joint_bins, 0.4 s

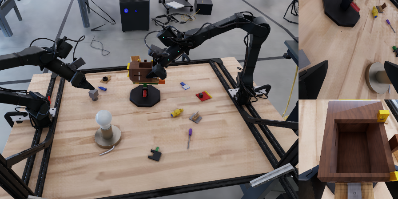R joints -17 97 66 -14 -6 -5, 123 -20 155, 12 71 -69, 98 -17 0, 66. L joints 46 47 32 -42 37 3, 71 246 143, -12 -73 -67, -83 -30 48, 79. Camera -659 95 726, 72 -11 -69, -15 -99 0

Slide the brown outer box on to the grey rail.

127 123 122 129 127 127 79 128 128 128 128 128 128 255
